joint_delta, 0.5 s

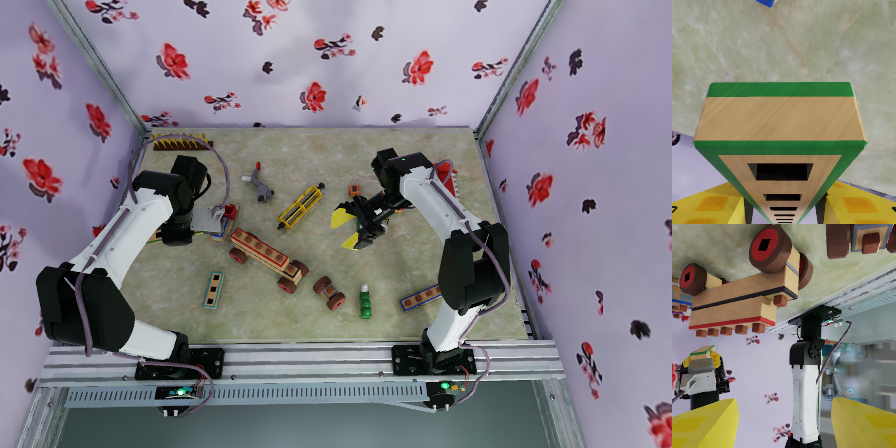R joints 18 101 84 -77 -55 79, 251 -79 187, -30 76 -57, -91 -42 -8, 48. L joints -11 87 72 -70 -23 69, 285 317 143, 14 37 -92, -96 -16 -22, 31. Camera -121 -44 912, 48 -3 -88, -2 -100 2

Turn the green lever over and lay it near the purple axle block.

R500500500500500500501 L558559388583445595469
